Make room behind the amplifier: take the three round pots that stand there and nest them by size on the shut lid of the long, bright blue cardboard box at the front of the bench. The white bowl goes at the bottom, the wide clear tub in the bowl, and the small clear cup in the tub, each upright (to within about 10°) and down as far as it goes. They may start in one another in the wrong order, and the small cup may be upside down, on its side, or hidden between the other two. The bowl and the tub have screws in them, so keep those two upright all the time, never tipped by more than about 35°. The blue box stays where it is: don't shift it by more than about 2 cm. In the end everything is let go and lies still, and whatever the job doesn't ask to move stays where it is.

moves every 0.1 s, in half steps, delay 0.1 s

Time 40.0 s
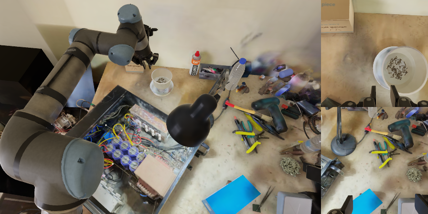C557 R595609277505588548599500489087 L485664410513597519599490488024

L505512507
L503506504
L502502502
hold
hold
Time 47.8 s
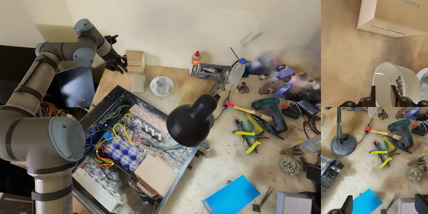C557 R595609277505588548599500489087 L451686424541591507590459512025

L498494511453452425500
L500494512453452425500
L498494513453452425500
L498494513455454429500
L498496511458456432500
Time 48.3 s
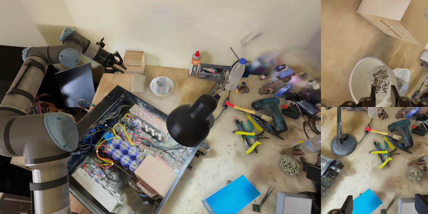C557 R595609277505588548599500489087 L451685425572570501562435545025

L497500509464464443500
L497500507470472454500
L499502504480480469500
L498502502486488480500
L500504502492494489500
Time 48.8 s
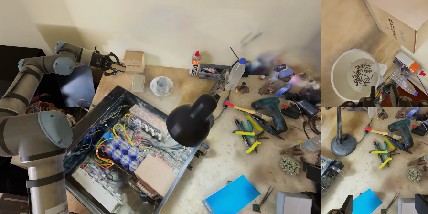C557 R595609277505588548599500489087 L450684426588548505533432565025

L500504502497496494500
L500504500
L500506500
L500504500
hold
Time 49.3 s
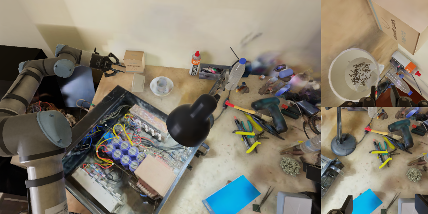C557 R595609277505588548599500489087 L450684427589545506529432567025

hold
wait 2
L516508501
L533518502500502498500
L562534504
L584552506499502494500
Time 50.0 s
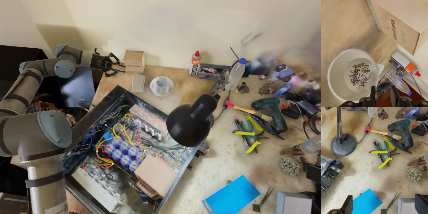C557 R595609277505588548599500489087 L452685427589545507529432567025

L590552507
L588548505
L576540505
L565534503
L545526500
